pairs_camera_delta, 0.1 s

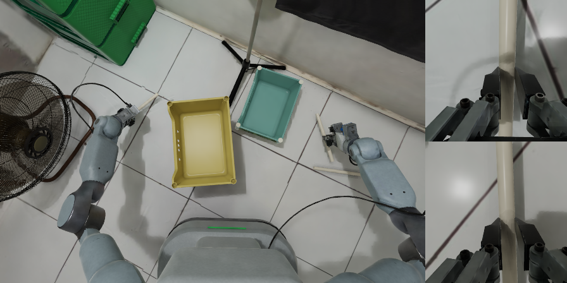R 548 -25 1143, -3 -19 98, 96 -27 -2, 15. L -408 -147 1209, 2 -32 95, 61 76 24, 15. Camera 1231, -5 -11 -99

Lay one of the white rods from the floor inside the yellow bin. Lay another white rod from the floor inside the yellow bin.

R: position x=-49 y=-1 z=-37 rotation rx=+1.4 ry=-2.0 rz=+0.1 grip=-15 | L: position x=+30 y=+9 z=-53 rotation rx=+2.5 ry=+5.7 rz=-2.7 grip=-15
